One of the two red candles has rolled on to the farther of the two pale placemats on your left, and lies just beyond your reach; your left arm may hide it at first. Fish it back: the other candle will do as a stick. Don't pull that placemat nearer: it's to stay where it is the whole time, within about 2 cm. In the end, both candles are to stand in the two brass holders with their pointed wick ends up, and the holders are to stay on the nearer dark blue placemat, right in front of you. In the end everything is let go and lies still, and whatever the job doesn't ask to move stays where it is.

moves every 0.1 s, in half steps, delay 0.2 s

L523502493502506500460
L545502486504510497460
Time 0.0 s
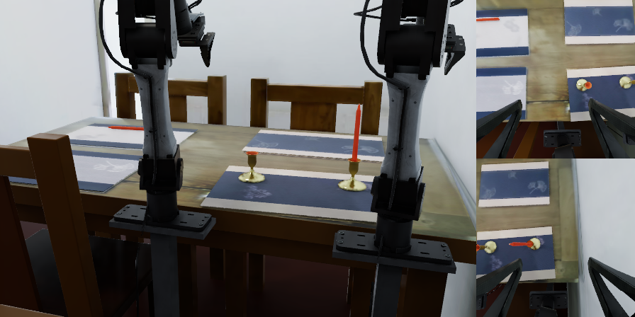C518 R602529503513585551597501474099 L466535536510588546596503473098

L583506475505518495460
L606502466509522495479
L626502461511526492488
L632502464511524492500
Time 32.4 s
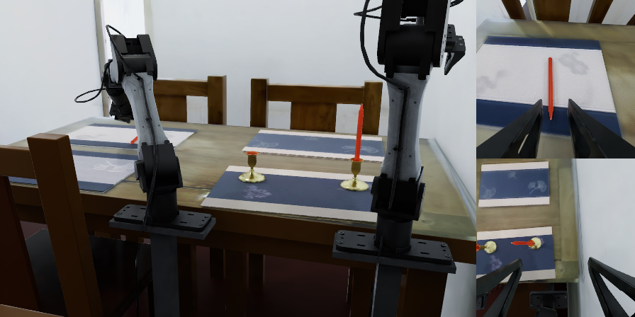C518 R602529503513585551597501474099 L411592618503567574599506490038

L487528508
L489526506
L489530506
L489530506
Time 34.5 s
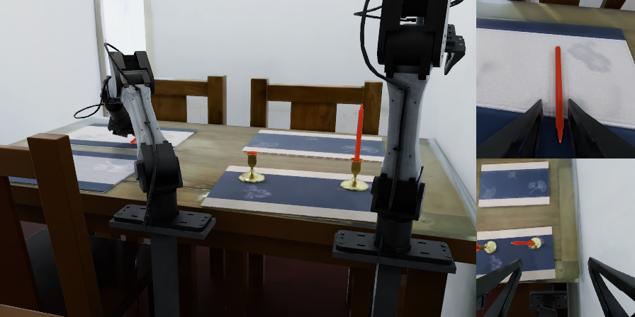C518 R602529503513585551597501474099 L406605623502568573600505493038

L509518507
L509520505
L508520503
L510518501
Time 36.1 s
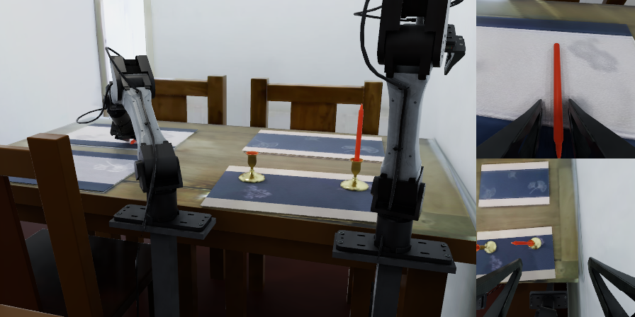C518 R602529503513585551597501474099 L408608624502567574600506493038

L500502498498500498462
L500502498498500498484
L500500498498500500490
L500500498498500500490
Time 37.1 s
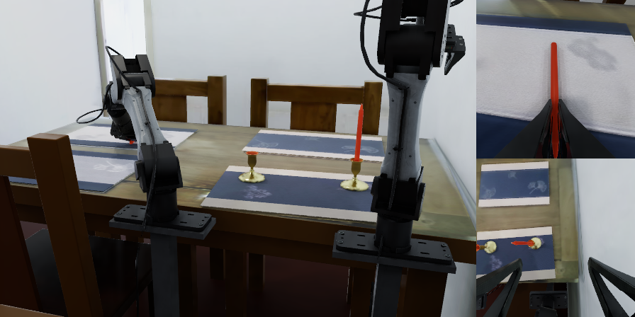C518 R602529503513585551597501474099 L409608621502570572600503494011

L596360404472470473490
L604360399470462470490
L606374389465458466490
L607396377459454463490
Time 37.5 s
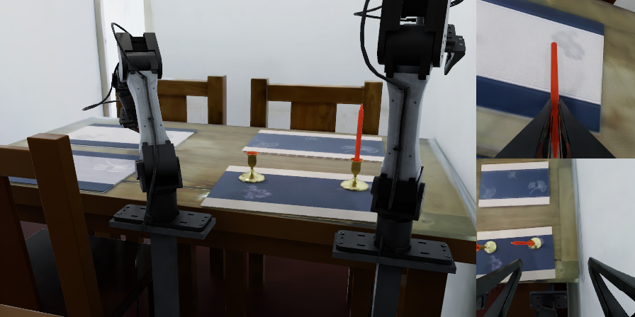C518 R602529503513585551597501474099 L424592607504580560599491506011

L608412369452452460490
L611420366448450459490
L615420364448448459490
L617410367450448460490
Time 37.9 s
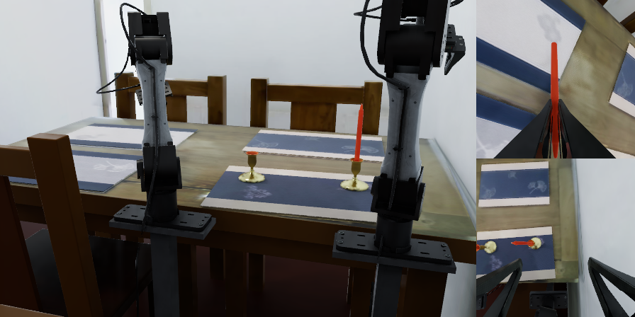C518 R602529503513585551597501474099 L443580590510590541593476529011

L619404365450446460490
L619402365450446458490
L623408361448444455490
L626416358445444453490
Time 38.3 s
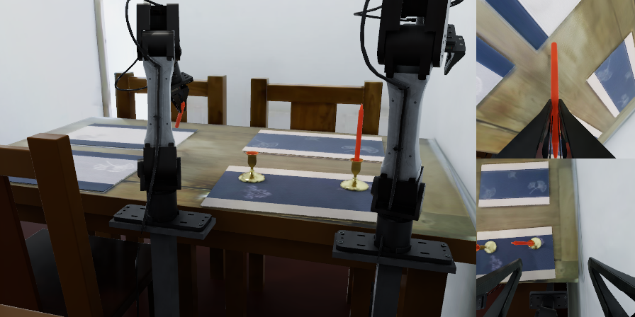C518 R602529503513585551597501474099 L463570572520596520578472555011

L630418358445444451490
L635420359445442451490
L636426357443442449490
L631440361441444451490
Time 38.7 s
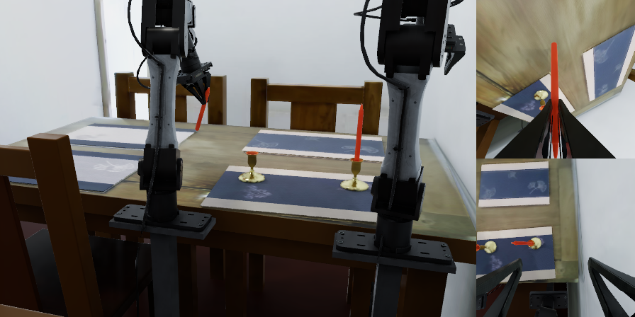C518 R602529503513585551597501474099 L484559555537593503556475579011

L626448370441446451490
L607464393450450456490
L592476415458456461490
L562486449474466471490
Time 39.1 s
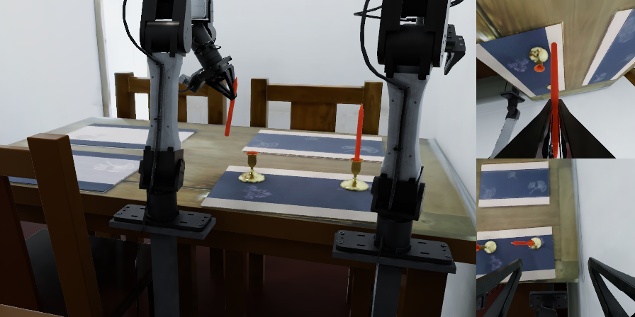C518 R602529503513585551597501474099 L504553535556582489532491594011

L543492474485476478490
L525488491494486485490
L515484492500492488490
L511478490503496490490
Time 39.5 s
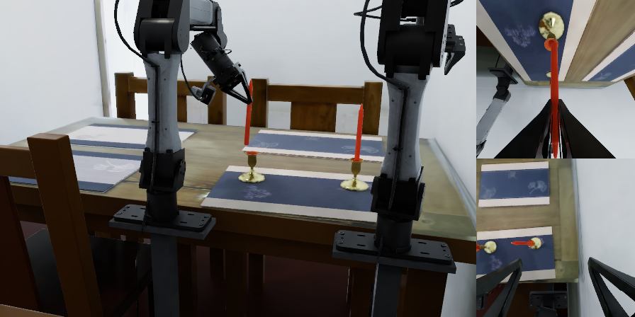C518 R602529503513585551597501474099 L511554530564576487518501598011

L508478487503498492490
L506478485503500492490
L506478483503500492490
L504480485501500494490
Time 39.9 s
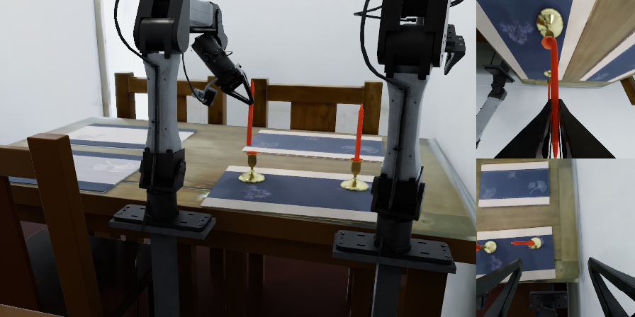C518 R602529503513585551597501474099 L512554531565575489516501599011

L503488490
L501498496
L500502498
hold
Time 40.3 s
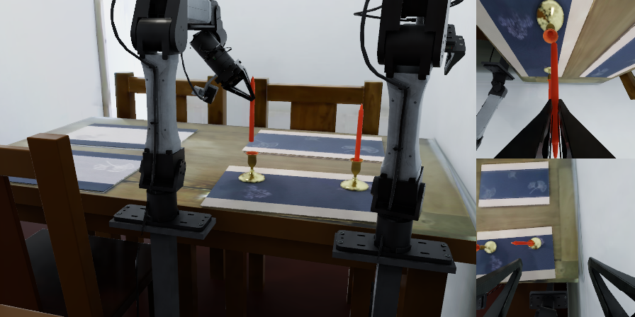C518 R602529503513585551597501474099 L513551529568573490516499599011

hold
hold
hold
hold
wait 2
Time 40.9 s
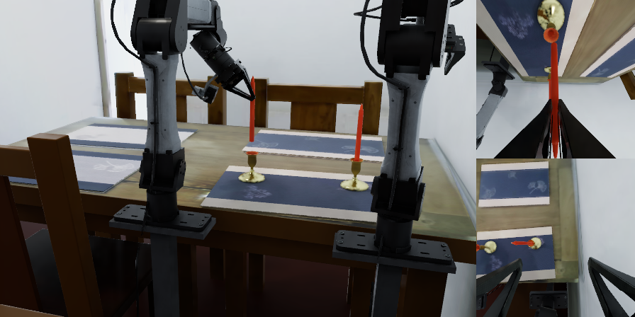C518 R602529503513585551597501474099 L513551529568573490516499599011

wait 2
L502508500
L506514499502500500490
L506520499
L504520501
L503514506508500499490
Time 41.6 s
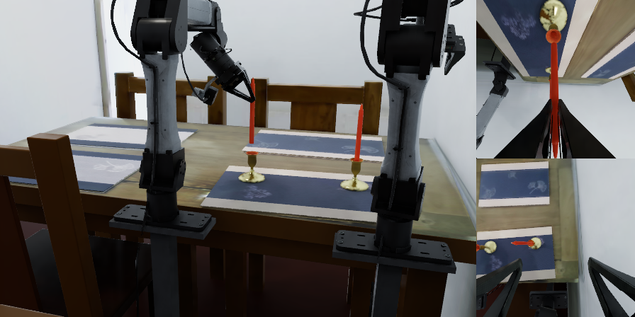C518 R602529503513585551597501474099 L513553528567573488516502599011

L503510506508500499490
L503508506510500499490
L501506506510500499490
L501506506510500499490
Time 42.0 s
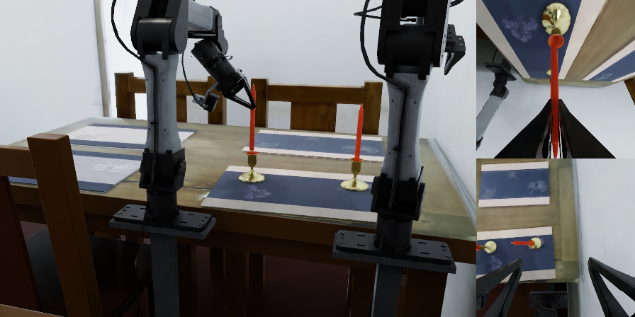C518 R602529503513585551597501474099 L513557528567573487516503599011

L501504508510500499490
L501506508510500499490
L501508508510500499490
L501510506510500499490
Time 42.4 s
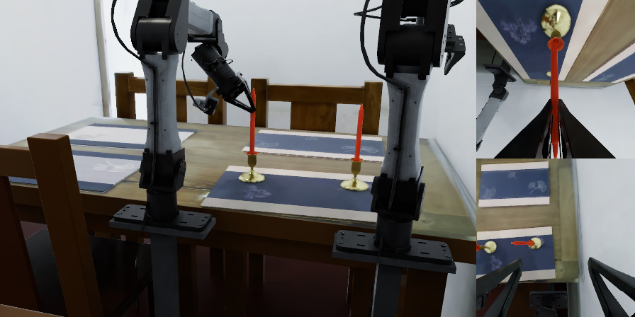C518 R602529503513585551597501474099 L513559528567573487517502599011

L501510508510498499490
L501508506508500499490
L501510504506500499490
L500510502
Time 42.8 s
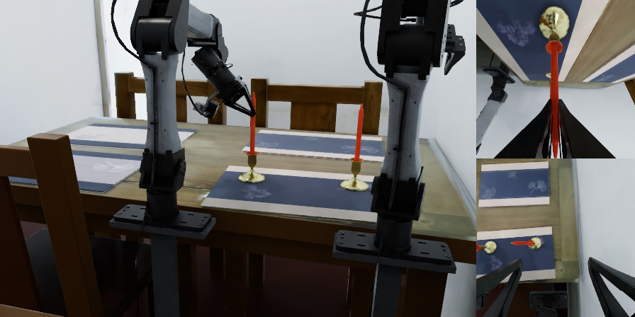C518 R602529503513585551597501474099 L513562528567573488516501599011

L498512500
L500506502
L501498504506500499490
L501494504506500499490
